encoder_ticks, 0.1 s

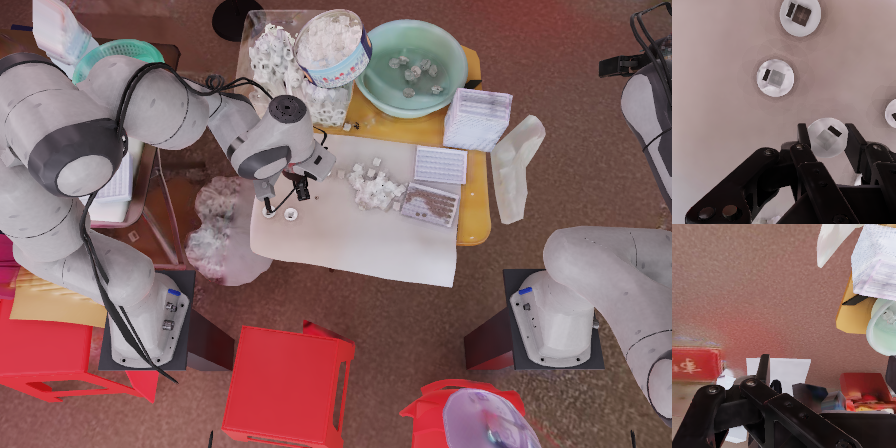R joints -3 -62 -8 -160 -2 127 -10, 352 -524 396, 48 2 -88, -3 100 1, 87. L joints -21 9 -31 -147 7 153 17, 266 116 61, -2 1 -100, 97 23 -2, 32. Camera -265 11 1217, 36 2 -93, 0 -100 -2
2011,1338,1963,228,2021,3490,1934,87,1809,2147,1695,376,2128,3792,2246,32

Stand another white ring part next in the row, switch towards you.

2011,1338,1963,228,2021,3490,1934,87,1780,2135,1707,361,2117,3811,2068,0
